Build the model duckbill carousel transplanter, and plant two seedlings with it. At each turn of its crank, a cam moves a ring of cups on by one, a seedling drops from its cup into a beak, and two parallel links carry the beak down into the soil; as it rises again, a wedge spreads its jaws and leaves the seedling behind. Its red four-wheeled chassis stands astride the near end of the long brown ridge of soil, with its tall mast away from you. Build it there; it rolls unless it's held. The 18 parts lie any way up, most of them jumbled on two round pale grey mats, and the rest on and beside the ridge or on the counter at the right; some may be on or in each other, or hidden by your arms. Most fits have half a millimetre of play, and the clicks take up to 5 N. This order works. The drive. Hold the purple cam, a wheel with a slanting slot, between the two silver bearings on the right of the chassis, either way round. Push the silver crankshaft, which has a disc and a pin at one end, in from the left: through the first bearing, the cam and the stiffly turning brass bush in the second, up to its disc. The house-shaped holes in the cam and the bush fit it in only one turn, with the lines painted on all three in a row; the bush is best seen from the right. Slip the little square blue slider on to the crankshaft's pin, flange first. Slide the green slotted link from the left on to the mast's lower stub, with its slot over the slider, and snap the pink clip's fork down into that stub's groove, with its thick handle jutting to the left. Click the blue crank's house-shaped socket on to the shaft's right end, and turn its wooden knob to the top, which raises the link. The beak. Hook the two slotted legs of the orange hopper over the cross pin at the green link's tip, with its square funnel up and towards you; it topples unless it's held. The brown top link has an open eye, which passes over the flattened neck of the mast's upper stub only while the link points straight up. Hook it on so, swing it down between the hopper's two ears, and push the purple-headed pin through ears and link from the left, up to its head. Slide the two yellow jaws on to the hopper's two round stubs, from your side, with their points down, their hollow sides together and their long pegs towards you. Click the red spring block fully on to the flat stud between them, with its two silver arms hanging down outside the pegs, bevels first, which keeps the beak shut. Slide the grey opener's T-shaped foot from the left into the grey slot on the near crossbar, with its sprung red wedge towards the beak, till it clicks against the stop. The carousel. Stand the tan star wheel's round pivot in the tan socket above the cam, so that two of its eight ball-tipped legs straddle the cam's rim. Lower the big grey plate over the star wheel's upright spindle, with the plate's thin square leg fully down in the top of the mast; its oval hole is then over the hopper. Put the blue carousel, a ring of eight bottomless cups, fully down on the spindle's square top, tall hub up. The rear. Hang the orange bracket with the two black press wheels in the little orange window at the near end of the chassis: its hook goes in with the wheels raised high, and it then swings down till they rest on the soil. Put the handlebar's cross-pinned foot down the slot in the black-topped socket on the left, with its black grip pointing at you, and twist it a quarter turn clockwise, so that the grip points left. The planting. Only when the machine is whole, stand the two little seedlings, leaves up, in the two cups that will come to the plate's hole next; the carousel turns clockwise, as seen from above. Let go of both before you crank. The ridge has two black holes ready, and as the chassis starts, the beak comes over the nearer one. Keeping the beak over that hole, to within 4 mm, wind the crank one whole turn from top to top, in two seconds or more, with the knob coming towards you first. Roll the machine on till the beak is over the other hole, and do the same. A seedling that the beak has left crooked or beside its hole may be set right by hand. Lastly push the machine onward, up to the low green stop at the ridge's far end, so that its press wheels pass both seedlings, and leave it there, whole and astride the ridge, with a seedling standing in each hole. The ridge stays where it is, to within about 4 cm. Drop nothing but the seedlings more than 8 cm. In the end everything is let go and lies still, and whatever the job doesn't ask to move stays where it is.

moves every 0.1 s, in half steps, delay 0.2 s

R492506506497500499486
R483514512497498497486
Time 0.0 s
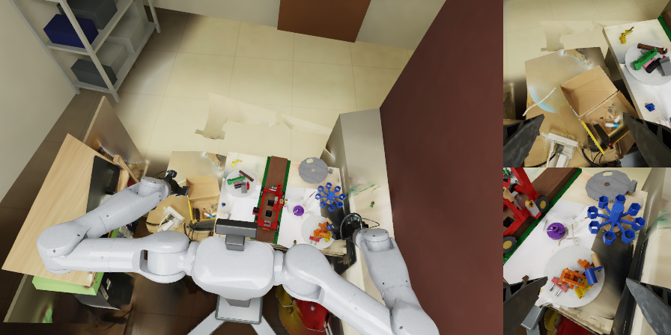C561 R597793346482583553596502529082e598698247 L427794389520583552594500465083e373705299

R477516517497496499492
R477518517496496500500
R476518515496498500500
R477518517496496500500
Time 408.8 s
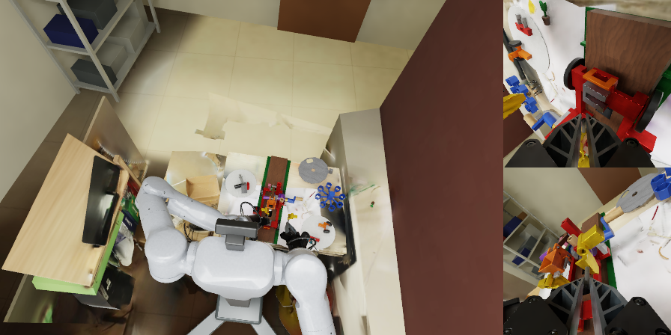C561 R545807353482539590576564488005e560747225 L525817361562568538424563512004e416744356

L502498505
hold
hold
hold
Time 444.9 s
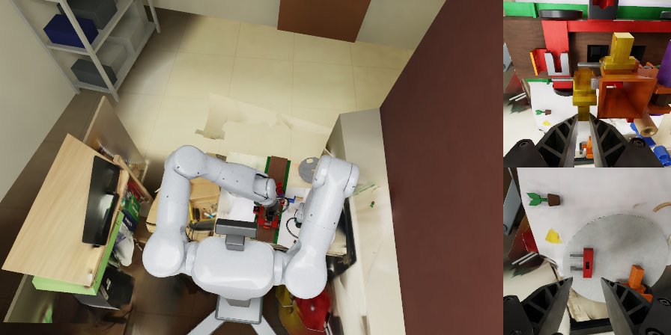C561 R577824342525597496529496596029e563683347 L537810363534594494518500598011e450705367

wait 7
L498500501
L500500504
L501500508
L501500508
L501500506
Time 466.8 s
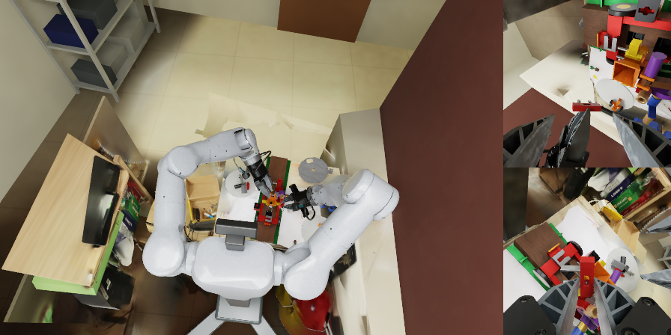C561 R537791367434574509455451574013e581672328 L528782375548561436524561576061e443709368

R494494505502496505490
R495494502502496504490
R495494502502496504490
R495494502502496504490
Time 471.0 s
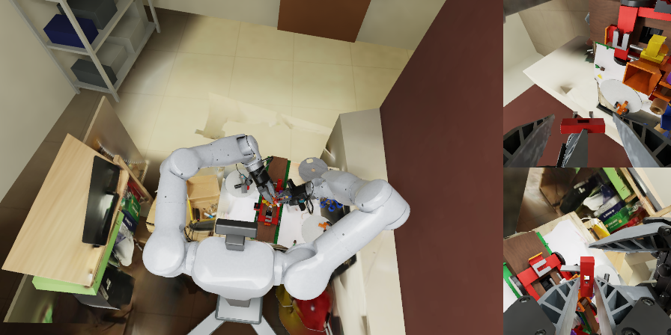C561 R532786370425566504452442565013e591680324 L531786369549557434523564573061e444712368

hold
L502498499500500500460
L502498499500500500460
L502498499500500500460
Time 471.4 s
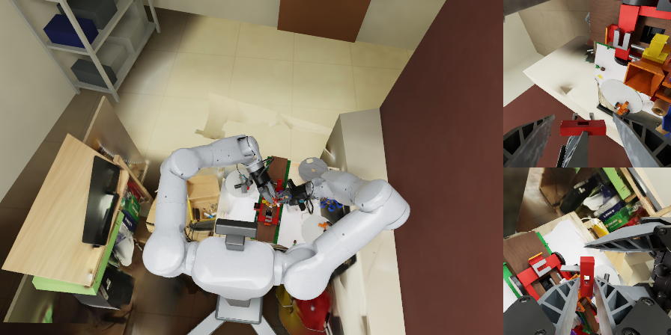C561 R532786370425566504452442565013e591680324 L531787369549557434523564573054e444713368

L502498499500500500460
L502498499500500500460
L502498499500502500460
hold
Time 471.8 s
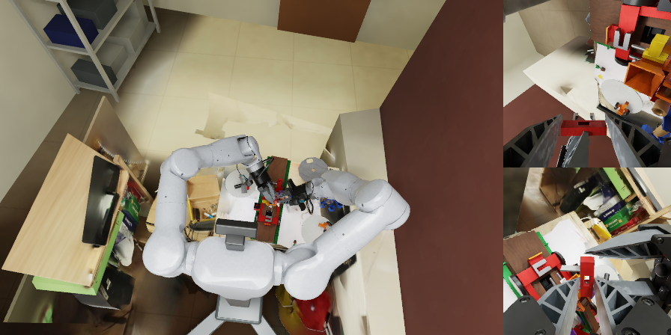C561 R532786370425566504452442565013e591680324 L531787369549557434523564573045e445713368

hold
hold
hold
R498498501501500502514
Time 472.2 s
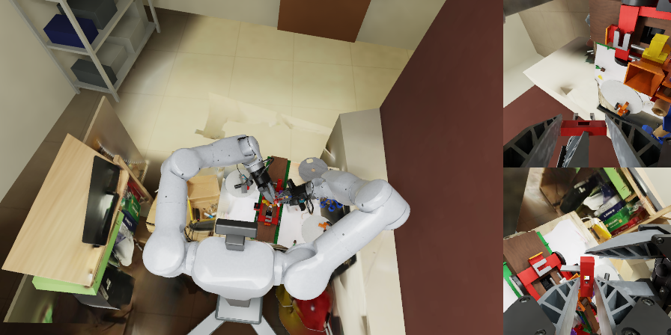C561 R532786370425566504452442565013e591680324 L531787369548558434524564573045e445713368

R498498501501500502512
R500500500500500500509
L497504503
L499502503
L498502501
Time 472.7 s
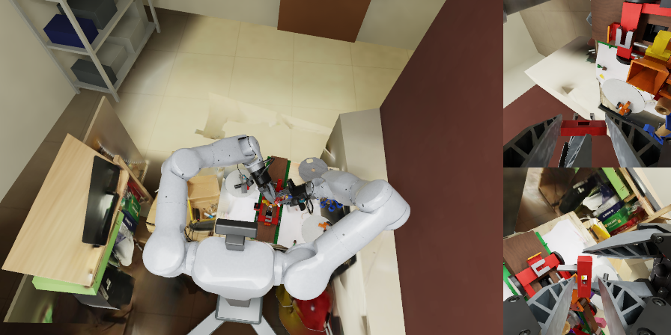C561 R532785370425566504452441565023e591680324 L532786368548557434524564573045e445713368

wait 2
R513490499
R523480498
R537468503
R545460504
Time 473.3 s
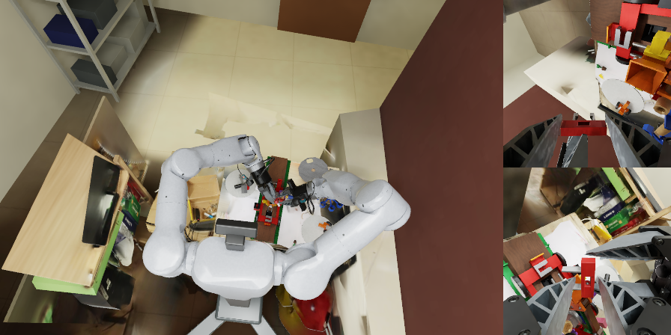C561 R533784369425566503452442565023e591679323 L532786369548557434524564573045e445713368

R530474504
R511490506e512502484
Re509506491
R498496505
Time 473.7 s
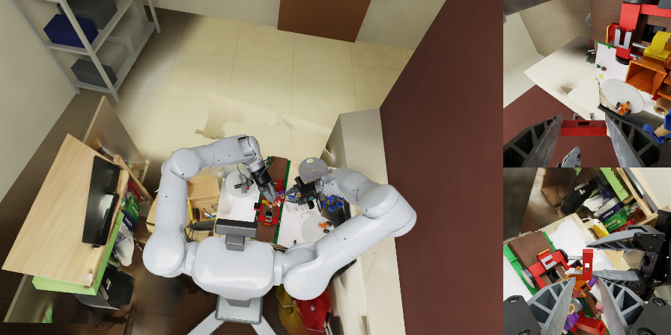C561 R540779369425566503452442565023e592676319 L532786368548557434524564573045e445713368

R498498505
R498498505
R499498503
hold
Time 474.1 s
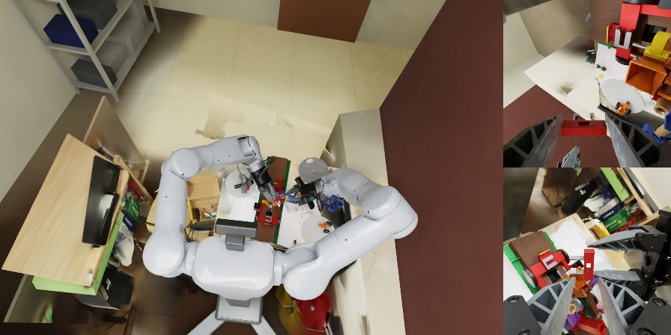C561 R540779369425566503452442565023e593677318 L532787368548557434524564573045e445712368

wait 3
R500502504497504499512 L495496489500498500490
R502506510494506501512 L491492480501496502490
R506512508493506499507 L489486474501496502490
R505514506493506499500 L491482475501498502490
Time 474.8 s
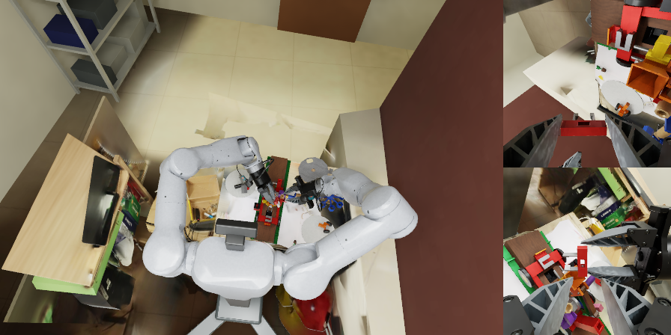C561 R539779371424565505454442567031e593677318 L531787367549558435523564573045e443712368

R503510503493504499500e509512500 L494486483
R506514508490508498500e507514506 L497502488501492506490
R505514520487516501500 L497516488503482512490
R506520519484516498500 L494518483503480512490
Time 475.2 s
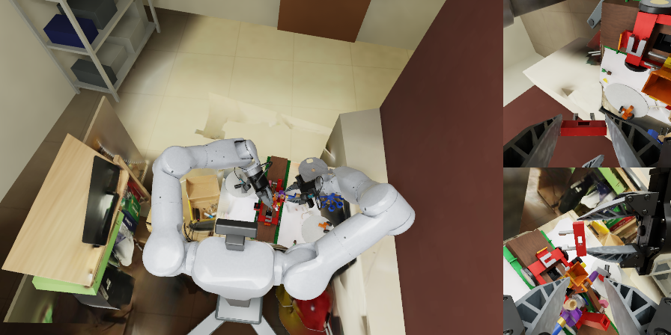C561 R540780373425566505457445572035e592678321 L529785363549560436519564574045e438708368

R506516508488508499500 L497506488501490506490
R506516508488506499500e510518507 L499504492501490508490
R507518515487512499500e513524505 L500508496503484512490
R504518523486516502500 L498508490503482512490
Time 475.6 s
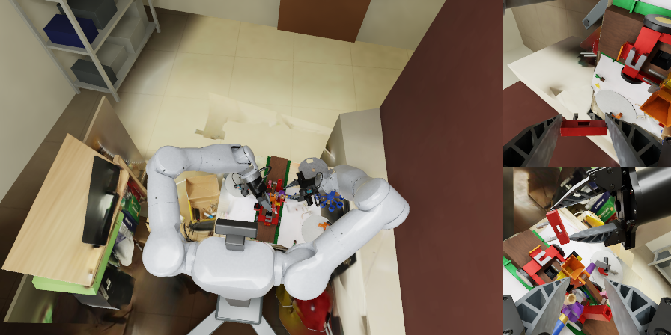C561 R541783377425566507464452580035e590679325 L528789361551565443504564577045e434707367

R503516512489510500500 L499504494503488507490
R505516511490508498500e511518504 L501502493501490508490
R506518517486514498500e516524502 L501506497503484512490
R504516524486518502500 L500506496504482514490
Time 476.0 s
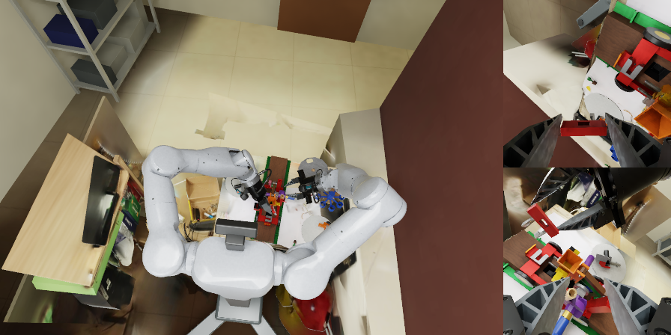C561 R542786380426567508472459587035e590682327 L527792360551570451490562578045e431706366

R503514512489510500500 L500502496501488508490
R505516511488508499500 L502502495501490508490e507478497
R504518518487512499500e508524507 L501508497503484512490e510474498
R505522520486514498500e511528506 L499510494506482513490
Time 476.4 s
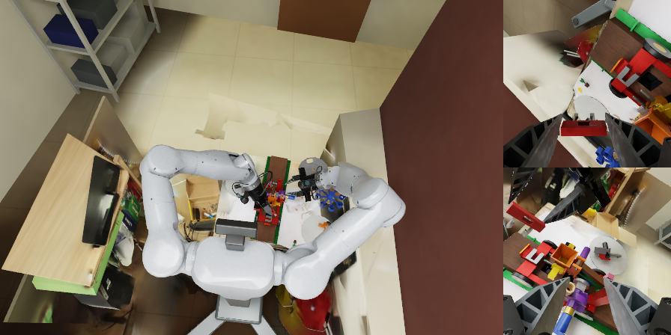C561 R542788384426567510482466592035e591686328 L527793360550575458476559577045e430704366

R501512513490512502500 L499506494503490507490
R504512514489510500500 L499506494502490510490
R506518519487514499500 L500510500504484514490
R505520522485516500500 L501510493504484514490
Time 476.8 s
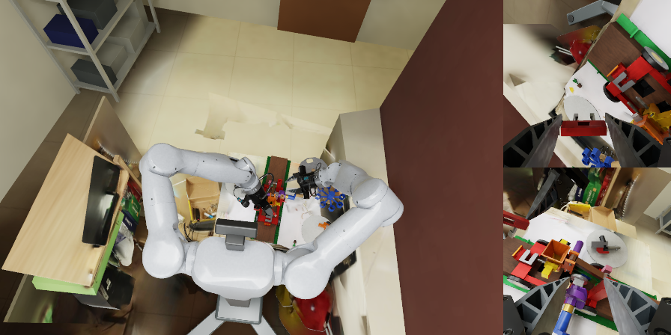C561 R543790388427568511491475596035e592689330 L527795359548580465463555575045e431701365

R502516510489510500500 L502506495501490508490
R503516512490508498500 L500508496502490510490
R504518518487512499500 L500512500504482514490
R503520521485514500500 L501512493504482514490
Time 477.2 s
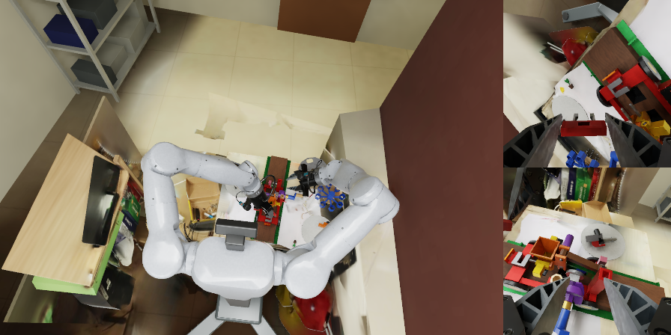C561 R544793392428569512501483599035e591692332 L527797359545585472450550571045e433698365

R502516510489510500500 L501506493503490507490
R501514513491510500500 L500506496502490510490
R504516518487514499500 L500510500504484514490
R503520521484514498500 L503512497504484514490
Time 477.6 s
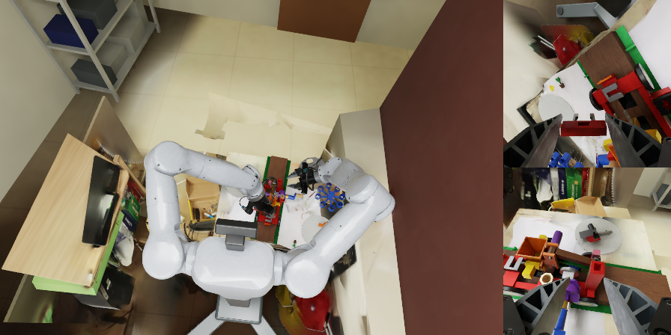C561 R545796396429569513510491599035e590694335 L526799359540589479438544566045e437696365

R501516513488508499500 L502508495501490508490
R499508503 L500512496504484514490
R499504498 L499518498506474519490
R499504498 L500520491505474522490
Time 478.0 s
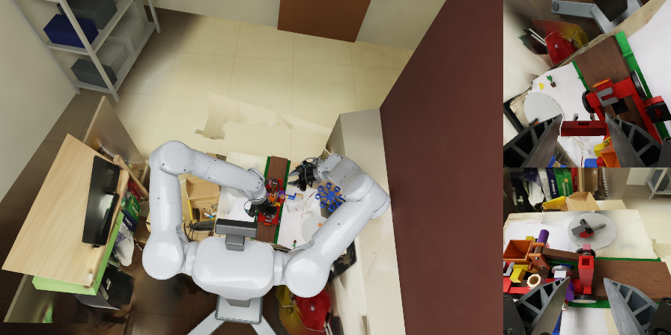C561 R546798400431571514519499598035e588697337 L526801358535592483430538560045e441695365

R499504498 L501520493505472522490
R498502496 L505518498507474521490
L506516495506476519490
L506512495503484512490
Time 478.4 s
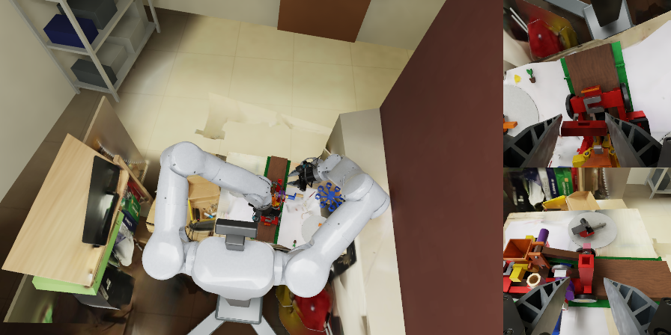C561 R546798400431571513519500598035e588697338 L524806358520598495412521542045e450694364

L506510499502486510490
L504512505503482512490
L508512503503484512490
L507510501502488510490
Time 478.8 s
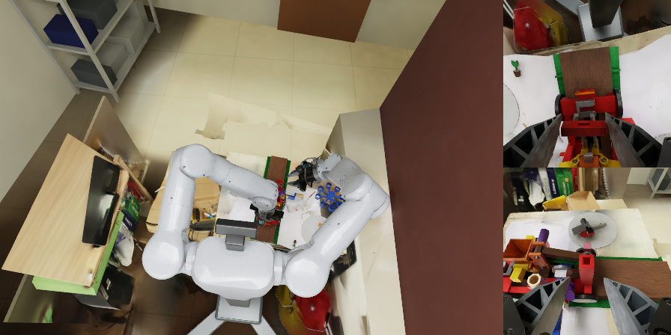C561 R546798400431571513518500598035e588697338 L524809358510599500405510529045e458695364

L509506505502494504490
L510504507
L506502508500498500490
L505502506
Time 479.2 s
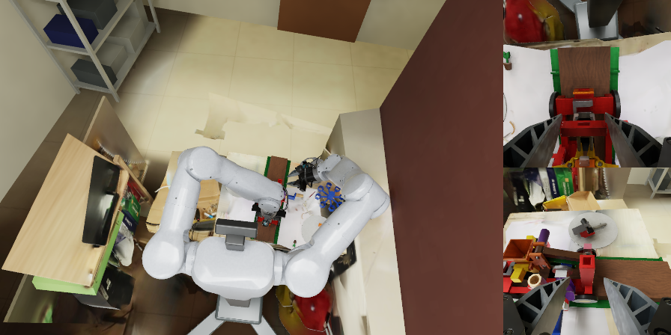C561 R545798399431571513518500598035e588697338 L525811359504600502403504522045e462697363

L502504505501498502490
L502504505
L504502505
L504502505501498502490
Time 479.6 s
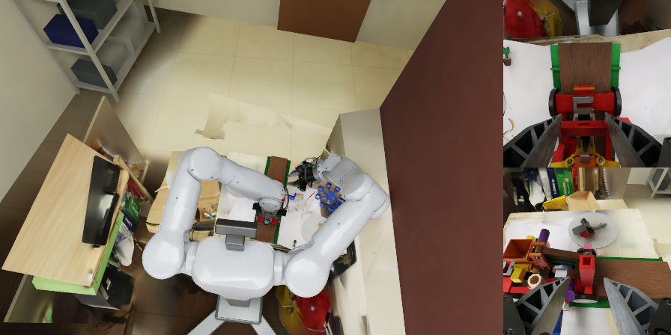C561 R545798399431571513518500598035e588697338 L525811361504600502402503521045e463698363

L502504505
L502504505
L502502505
L504502505500498500490
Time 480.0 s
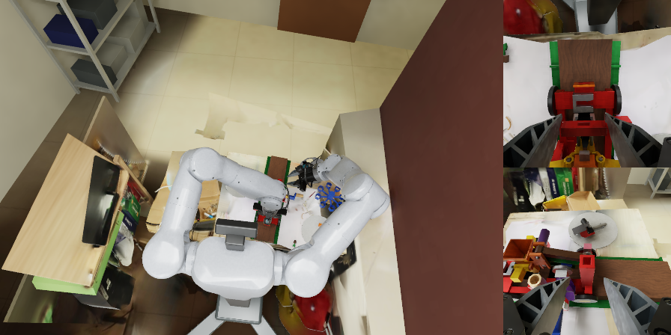C561 R546798399431571513518500598035e588697338 L525811362503600502402502520045e464698363

L504502505
L504502505501498502490
L502502505e499514503
L504504505e497514503
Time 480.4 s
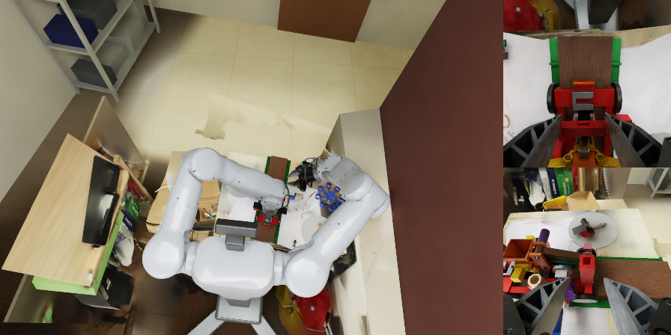C561 R546798399431571513518500598035e588697338 L526812363502600502402502519045e464699363

L505502502
L505498502
L504498500
L504498500
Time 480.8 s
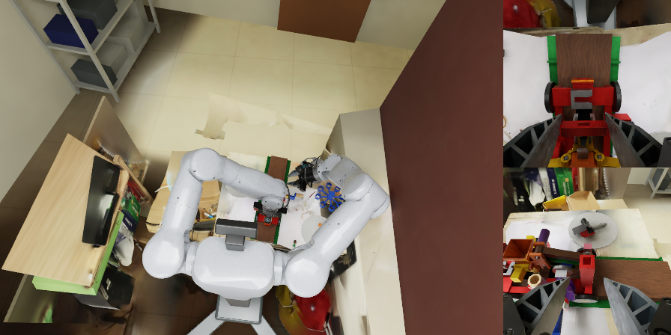C561 R546798399431571513518500598035e588697338 L525812363501600503402501519045e464700364

L504498500
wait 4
R495506502
R488512503
R486514502
R487512501
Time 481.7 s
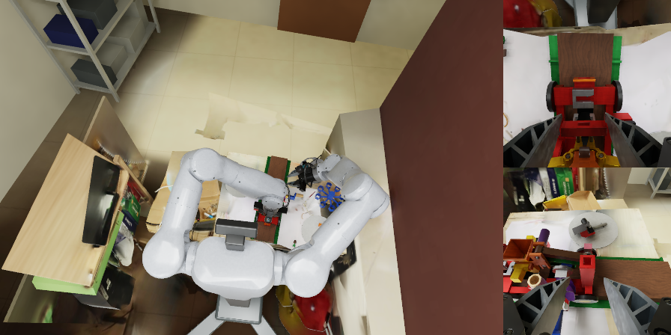C561 R545799399431571513518500598035e588697338 L526812364502600503402501519045e464700364

R490510502
R490510502
R491508504
R491508504
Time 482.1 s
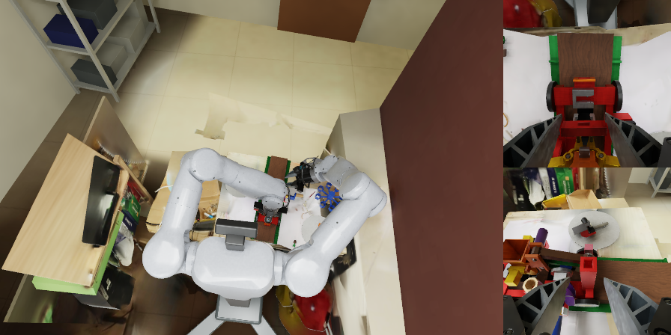C561 R543801400431571513518500598035e587698339 L526812363502600503402501519045e464700364

R491506504
R493506503
R493506503
R493506503
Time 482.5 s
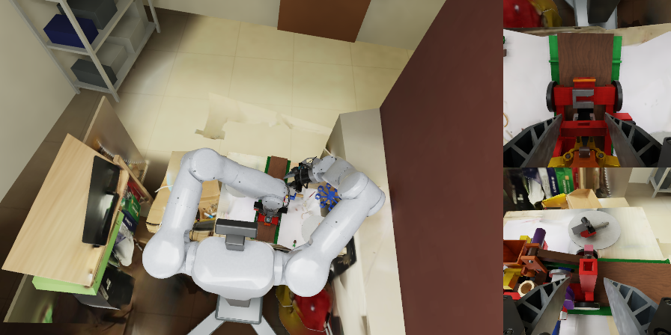C561 R542803400431571512518500598035e586699340 L526812363502600503402501519045e464700364

R493504503
R495504502
R497502503
R495504502
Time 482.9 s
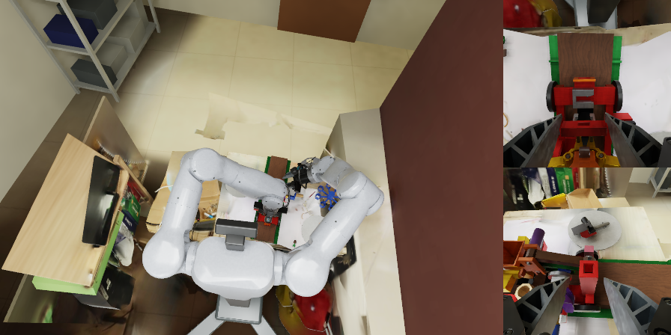C561 R541804400431571512518500598035e586700341 L526812363502600503402501519045e464700364

R495504502
R495504502
R493504503
R494504505
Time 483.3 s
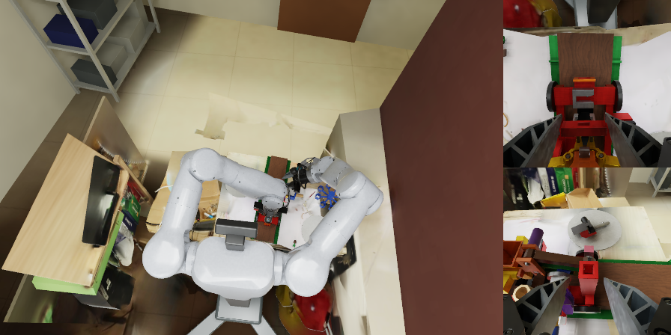C561 R540804400431571512518500598035e585700341 L526812363502600503402501519045e464700364

R495504502
R495504502
R495504502
R495504502
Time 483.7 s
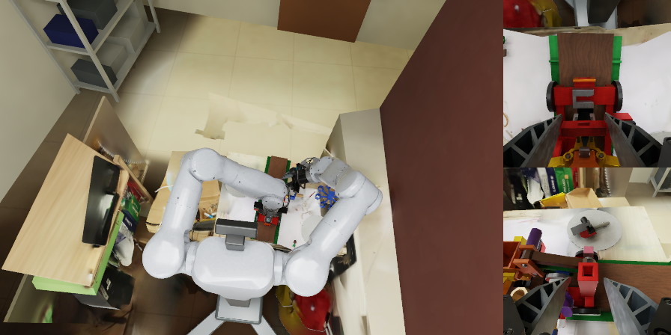C561 R539805400431571513518500598035e585701342 L526812363502600503402501519045e464700364

R497502503
hold
R499500503501500502494
R498500501501500502494
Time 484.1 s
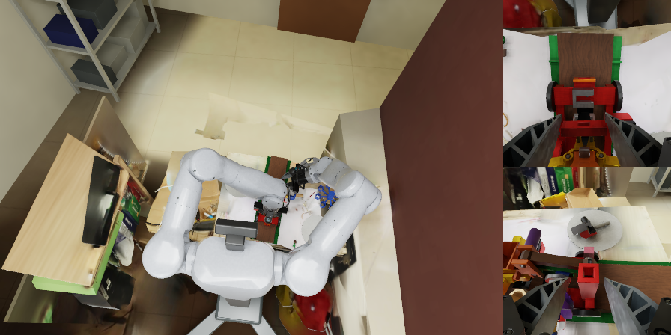C561 R539806400431571512518500598035e585701342 L526812363502600503402501519045e464700364

R498500501501502502488
R498500501500500500488
R500500500500500500488
R500500500500500500489
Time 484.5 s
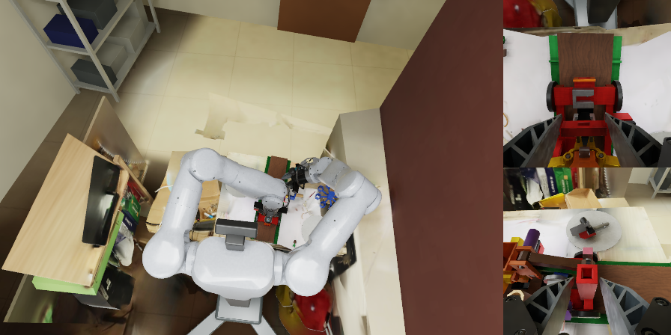C561 R539806401431571513518500598024e585701342 L526812363502600503402501519045e464700364

R500500500500500500489
R500500500500500500494
R500500500500500500494
R500500500500500500494
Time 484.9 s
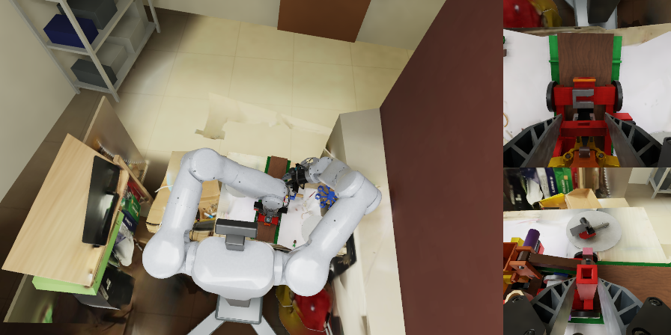C561 R539806401431571513518500598020e585701342 L526812363502600503402501519045e464700364

R500500500500500500504
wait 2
L500500500500498500490
L501500502
L500500504
L501500506
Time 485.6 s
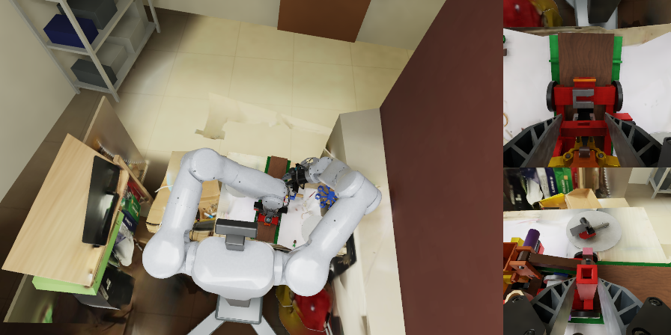C561 R539806401431571513518500598020e585701342 L526812364502600503402501518045e464700364

L500500509
L500500511
L499500507
L499502507
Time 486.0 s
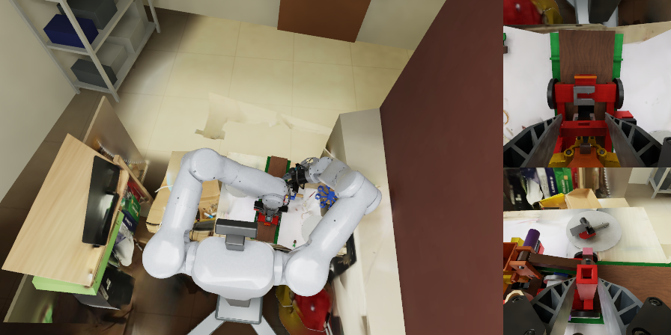C561 R539806401431571513518500598020e585701342 L526812365502600502402502518045e464700364

L500502509
L500502511
L499500513
L499500513
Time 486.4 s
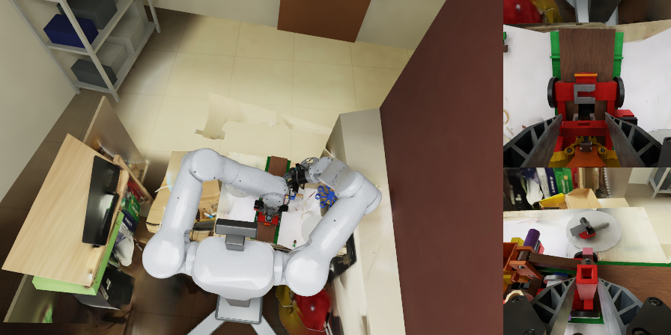C561 R539806401431571513518500598020e585701342 L527812365502600502402502519045e464701364

L500500515
L499500518
L500500520
L500498520
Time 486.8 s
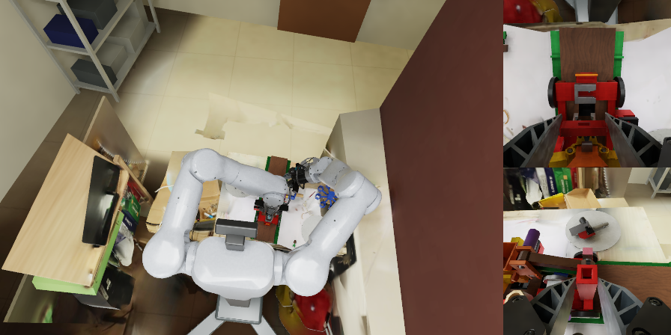C561 R539806401431571513518500598020e585701342 L527812366502600501402502519045e464701364

L500498520e495510502
L498498521e493510503
R498500496 L501498522
L502498514
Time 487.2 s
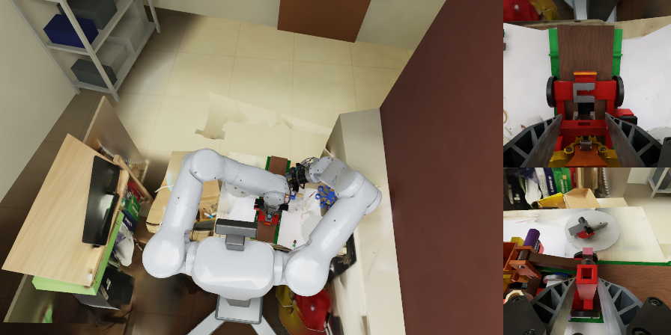C561 R539806401431571514519499598020e585701342 L527812367501600502402501519045e464702364

L500500511
L502500514
L503500516
L500500500500500500490
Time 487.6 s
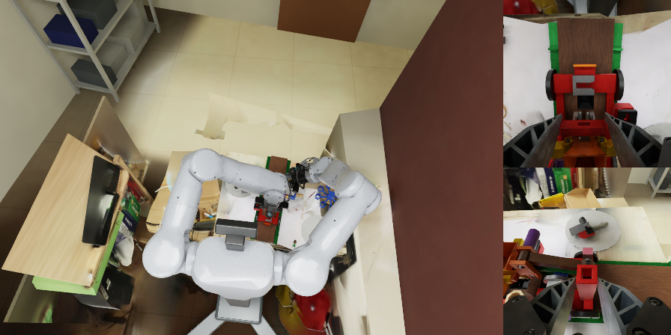C561 R539806401431571513519500598020e585701342 L527812369501600501402501519045e463703364

R498500496 L500500500
R497500497
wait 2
L497500499
L497500497
L497498497
hold
